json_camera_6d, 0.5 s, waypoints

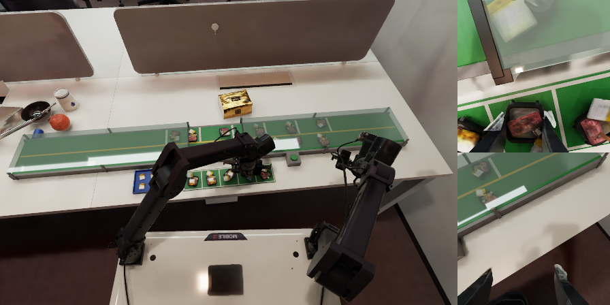R 417 38 809, 26 -7 96, 91 35 -22, 57. L 68 72 961, 2 34 94, 99 13 -7, 36. Camera 866, 1 -54 -84
{"right": {"position": [0.417, 0.038, 0.809], "rotation": [0.321, -0.934, -0.159, 0.911, 0.350, -0.218], "gripper": 0.057}, "left": {"position": [0.068, 0.072, 0.961], "rotation": [0.143, -0.933, 0.330, 0.990, 0.127, -0.069], "gripper": 0.036}}

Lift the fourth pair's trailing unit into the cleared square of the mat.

{"right": {"position": [0.417, 0.038, 0.809], "rotation": [0.321, -0.934, -0.158, 0.911, 0.350, -0.217], "gripper": 0.058}, "left": {"position": [0.068, 0.071, 0.961], "rotation": [0.151, -0.932, 0.328, 0.988, 0.134, -0.075], "gripper": 0.053}}
